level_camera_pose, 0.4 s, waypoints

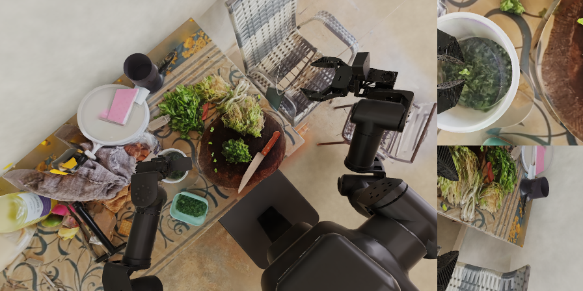R 295 751 297, -75 56 34, 43 2 90, 95. L -219 950 -31, 0 100 0, 12 0 -99, 24. Camera 1027, 0 100 6, 100 0 0
R574688324425556534543502590095 L445738242500600500512500401024

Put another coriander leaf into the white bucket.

L450729245500600500508500400024
